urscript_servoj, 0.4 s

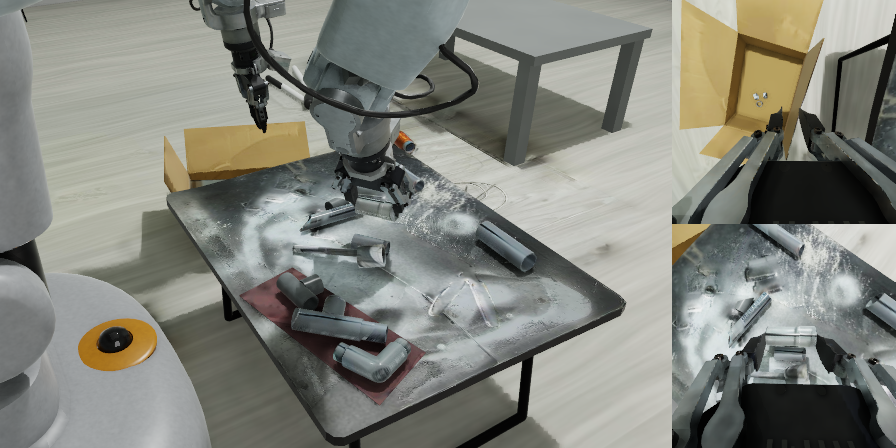R joints 40 68 -103 100 124 -11 26, 507 17 321, 38 33 -86, 60 -80 -4, 61. L joints -41 -36 111 -73 -119 41 -8, 527 453 280, 15 3 -99, -7 -100 -4, 21. Camera 28 -651 823, 44 72 -54, 85 -52 0
servoj([0.7040, 1.1791, -1.8040, 1.7379, 2.1659, -0.1932, 0.4465]) # right
rq_move(86) # right
servoj([-0.7177, -0.6313, 1.9309, -1.2781, -2.0835, 0.7186, -0.1443]) # left
rq_move(196) # left

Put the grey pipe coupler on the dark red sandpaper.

servoj([0.7026, 1.1784, -1.8011, 1.7392, 2.1626, -0.1964, 0.4480]) # right
rq_move(138) # right
servoj([-0.8895, -0.7499, 2.1685, -1.3133, -2.1661, 0.7172, -0.0471]) # left
rq_move(194) # left
